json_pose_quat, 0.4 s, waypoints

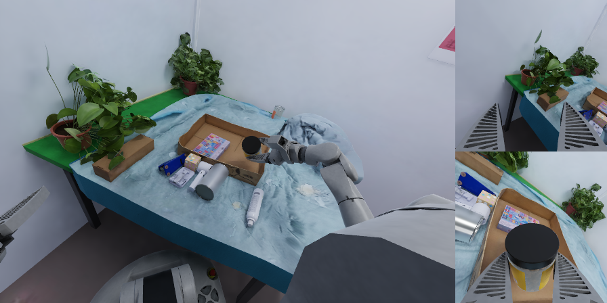R 434 -445 148, 80 25 -54, 57 -58 58, 89. L 222 265 240, 94 1 -35, 12 -95 28, 119. Base. Head -24 41. Camera -109 0 632, 68 -40 -61, -35 -91 20
{"right": {"position": [0.434, -0.445, 0.148], "rotation": [0.109, 0.755, 0.446, 0.468], "gripper": 0.089}, "left": {"position": [0.222, 0.265, 0.240], "rotation": [0.083, 0.811, 0.130, 0.564], "gripper": 0.119}, "base": [0.000, 0.000, 0.000], "head": [-0.420, 0.717]}

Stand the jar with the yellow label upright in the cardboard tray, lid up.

{"right": {"position": [0.492, -0.483, 0.126], "rotation": [0.018, 0.830, 0.270, 0.487], "gripper": 0.079}, "left": {"position": [0.221, 0.265, 0.240]}}
